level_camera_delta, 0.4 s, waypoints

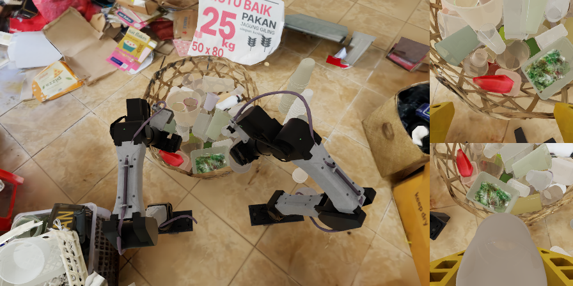R 80 651 327, -32 87 37, 75 -1 66, 52. L -191 729 409, 20 88 44, 92 -1 -39, 93. Camera 1166, -1 88 47, 100 1 0

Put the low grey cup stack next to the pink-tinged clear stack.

R610508563498559499494 L499500501500500500501
